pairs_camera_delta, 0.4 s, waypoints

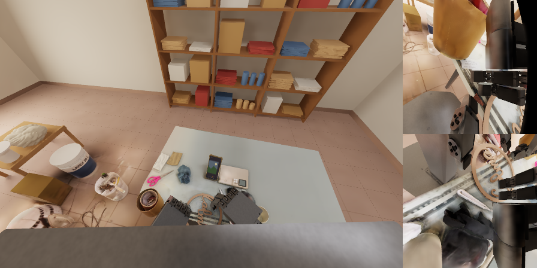R 113 421 671, -15 74 66, -1 66 -75, 91, tips -105 -29 156, -156 -123 150, -136 -146 148, -51 -80 42, -34 -101 43. L -127 426 714, -29 36 88, -10 -93 35, 13, tips -109 64 135, -107 85 128, -74 91 130, -47 84 41, -28 103 41. Base. Camera 820, -1 -68 -74

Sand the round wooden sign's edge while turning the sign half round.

R: position x=+0 y=+0 z=+0 rotation rx=+0.1 ry=+0.0 rz=+0.0 grip=-2 thumb thumb_x=+0 thumb_y=+0 thumb_z=+0 index index_x=+0 index_y=+0 index_z=+1 middle middle_x=+0 middle_y=+0 middle_z=-1 ring ring_x=+0 ring_y=+0 ring_z=+0 little little_x=+0 little_y=+0 little_z=-1 | L: position x=+1 y=-1 z=+0 rotation rx=-0.9 ry=-0.8 rz=+1.0 grip=-3 thumb thumb_x=+0 thumb_y=+0 thumb_z=+0 index index_x=+0 index_y=+0 index_z=+0 ring ring_x=+0 ring_y=+0 ring_z=-1 little little_x=+0 little_y=+0 little_z=-1 | base forward=+0 left=+0 turn_left=+0.0
